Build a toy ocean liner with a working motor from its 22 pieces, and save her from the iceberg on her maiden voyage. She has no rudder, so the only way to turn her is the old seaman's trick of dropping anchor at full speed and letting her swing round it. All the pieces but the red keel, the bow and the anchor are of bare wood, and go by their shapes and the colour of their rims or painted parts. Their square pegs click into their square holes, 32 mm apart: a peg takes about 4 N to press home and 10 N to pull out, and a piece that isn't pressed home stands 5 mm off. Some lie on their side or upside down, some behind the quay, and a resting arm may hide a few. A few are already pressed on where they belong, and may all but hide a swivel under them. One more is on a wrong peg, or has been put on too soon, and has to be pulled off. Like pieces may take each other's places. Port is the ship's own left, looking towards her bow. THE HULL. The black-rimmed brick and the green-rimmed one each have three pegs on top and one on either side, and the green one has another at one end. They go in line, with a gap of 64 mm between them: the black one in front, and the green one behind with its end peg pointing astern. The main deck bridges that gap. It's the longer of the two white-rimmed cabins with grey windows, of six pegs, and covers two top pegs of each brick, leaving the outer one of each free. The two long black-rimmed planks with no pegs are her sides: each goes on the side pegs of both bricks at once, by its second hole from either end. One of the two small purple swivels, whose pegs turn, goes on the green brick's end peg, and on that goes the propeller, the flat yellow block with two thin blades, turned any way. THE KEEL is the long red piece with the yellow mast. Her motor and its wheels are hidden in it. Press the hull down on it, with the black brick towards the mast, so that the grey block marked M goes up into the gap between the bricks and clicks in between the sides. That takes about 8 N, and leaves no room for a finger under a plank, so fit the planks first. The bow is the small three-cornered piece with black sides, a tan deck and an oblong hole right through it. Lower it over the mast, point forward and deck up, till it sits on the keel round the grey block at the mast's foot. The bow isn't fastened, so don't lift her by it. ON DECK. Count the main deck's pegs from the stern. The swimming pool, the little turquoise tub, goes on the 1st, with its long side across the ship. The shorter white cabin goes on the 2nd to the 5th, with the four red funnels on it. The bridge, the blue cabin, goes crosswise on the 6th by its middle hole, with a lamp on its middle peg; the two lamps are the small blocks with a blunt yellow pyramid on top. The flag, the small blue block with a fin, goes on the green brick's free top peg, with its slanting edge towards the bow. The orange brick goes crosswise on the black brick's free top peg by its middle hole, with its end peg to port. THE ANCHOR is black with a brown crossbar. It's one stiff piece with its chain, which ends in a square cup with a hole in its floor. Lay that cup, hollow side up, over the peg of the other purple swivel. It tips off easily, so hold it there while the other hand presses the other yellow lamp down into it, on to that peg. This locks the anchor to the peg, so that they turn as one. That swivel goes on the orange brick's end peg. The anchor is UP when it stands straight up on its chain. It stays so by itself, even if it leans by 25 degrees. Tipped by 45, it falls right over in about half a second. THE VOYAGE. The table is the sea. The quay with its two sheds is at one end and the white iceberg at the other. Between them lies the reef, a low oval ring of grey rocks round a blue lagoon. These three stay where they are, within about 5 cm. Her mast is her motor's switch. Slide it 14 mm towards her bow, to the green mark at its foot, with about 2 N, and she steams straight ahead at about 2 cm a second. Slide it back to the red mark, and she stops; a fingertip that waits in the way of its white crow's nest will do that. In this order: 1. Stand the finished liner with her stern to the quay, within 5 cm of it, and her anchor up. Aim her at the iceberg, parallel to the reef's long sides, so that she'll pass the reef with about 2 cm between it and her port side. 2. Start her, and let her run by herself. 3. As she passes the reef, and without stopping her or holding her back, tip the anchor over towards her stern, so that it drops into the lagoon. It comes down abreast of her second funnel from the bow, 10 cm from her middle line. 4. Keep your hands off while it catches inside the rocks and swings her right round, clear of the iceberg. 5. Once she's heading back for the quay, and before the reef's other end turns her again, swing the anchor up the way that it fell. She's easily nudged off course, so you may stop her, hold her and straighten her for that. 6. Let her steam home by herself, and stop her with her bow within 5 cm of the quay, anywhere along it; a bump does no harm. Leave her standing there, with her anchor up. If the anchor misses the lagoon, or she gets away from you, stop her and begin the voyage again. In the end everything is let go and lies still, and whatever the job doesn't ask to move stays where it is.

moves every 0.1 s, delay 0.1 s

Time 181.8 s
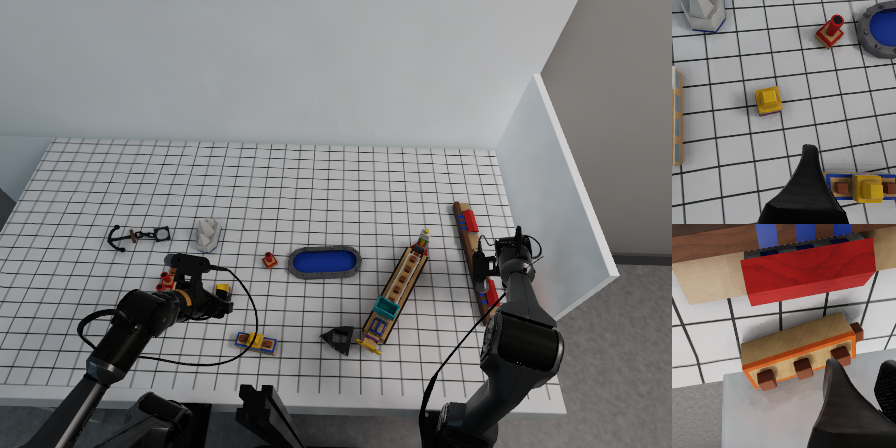C557 R619728355537592513504485599025 L444703337517584551598491481056

R517504494492485495500
R514504495494488496500
R511504495495491497500
R510504496496492497500
R509503497496493498500
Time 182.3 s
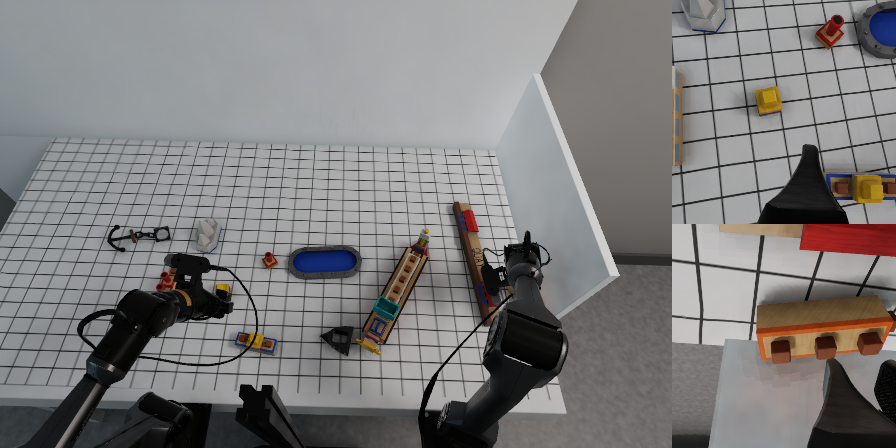C557 R625730353540591511488494599025 L444703337517584551598491481056

R508504498497494498500
R507505498497494498500
R506504499498495498500
R504503499499497499500
R503501499
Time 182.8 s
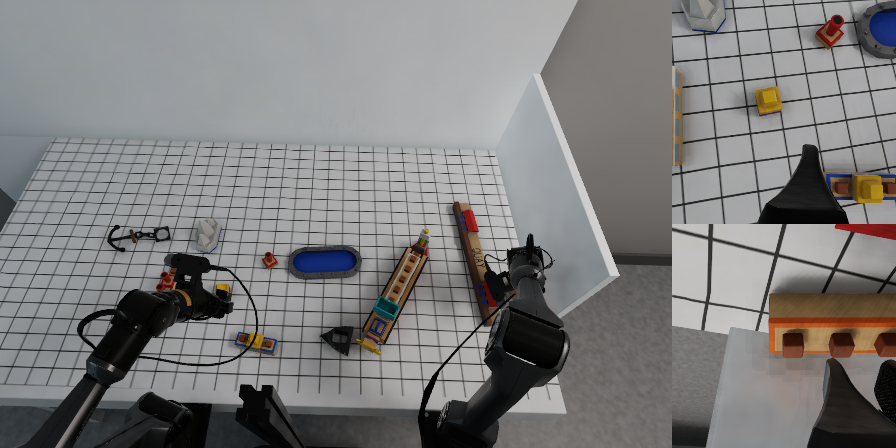C557 R627732352541591510481498598025 L444703337517584551598491481056

hold
hold
hold
hold
hold
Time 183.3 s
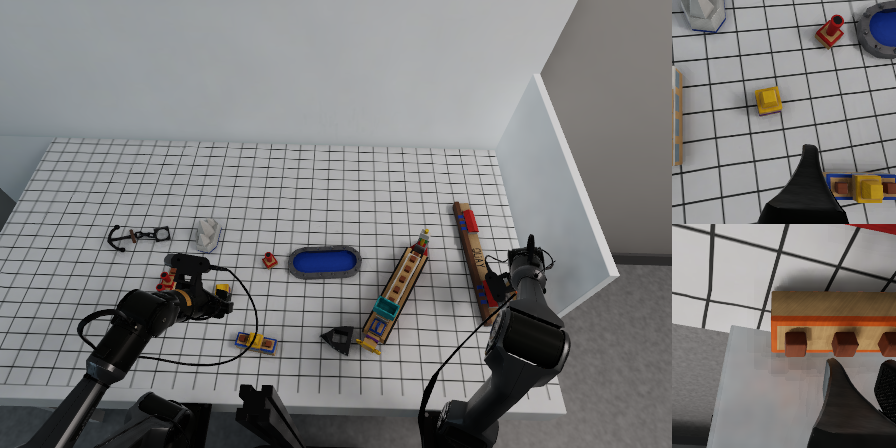C557 R627732351541590510481498598025 L444703337517584551598491481056

R501503502500499499500
R502507503
R503508503
R502508502
R502508502
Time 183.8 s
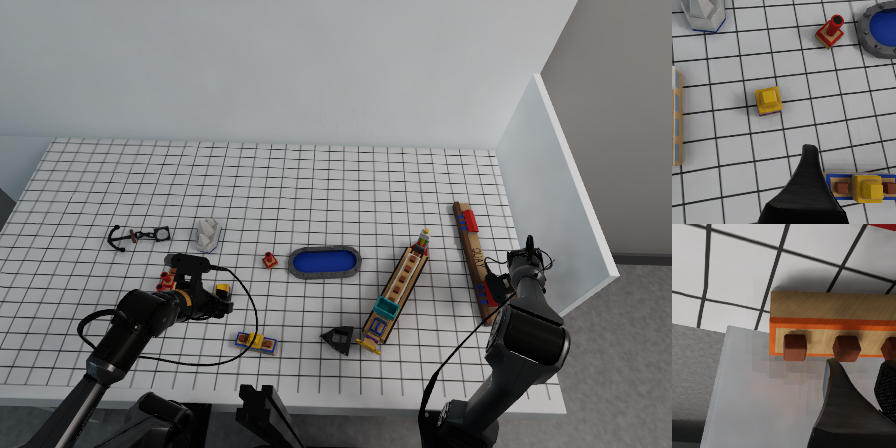C557 R628734352542590511479498598025 L444703337517584551598491481056

R502508501
R502508501
R502508501
R502506501
R501503500
